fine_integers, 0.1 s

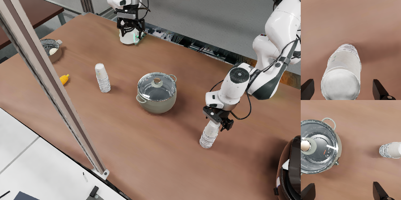R 394 -176 410, 16 5 -99, 35 -94 0, 89. L 526 411 198, 0 -1 -100, -33 -94 1, 89. Camera 1142 422 1090, -51 -33 -80, -53 85 -1
39376,-17595,41014,-30571,-5488,-2565,8939,52566,41076,19795,30863,-5269,80,8941

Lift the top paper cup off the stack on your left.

39357,-17610,41046,-30568,-5490,-2551,8939,53111,41109,19472,30948,-5269,34,8942
